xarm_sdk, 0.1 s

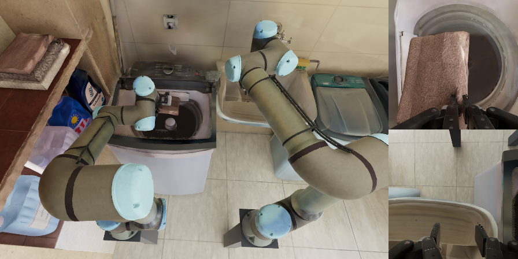R 529 -249 330, 0 -9 -100, 0 100 -9, 51. L 512 201 190, 36 0 -93, -93 0 -36, 9. Camera -138 5 1059, 53 0 -85, 4 -100 2
right.set_servo_cartesian([529.2, -248.6, 329.5, -174.7, -0.1, 179.7])
right.set_gripper_position(492)
left.set_servo_cartesian([512.0, 201.0, 190.4, -158.7, -0.3, -89.8])
left.set_gripper_position(91)

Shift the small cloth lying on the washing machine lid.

right.set_servo_cartesian([529.3, -248.7, 329.8, -174.6, -0.1, 179.7])
right.set_gripper_position(485)
left.set_servo_cartesian([494.7, 200.4, 190.7, -162.2, -0.1, -89.9])
left.set_gripper_position(4)
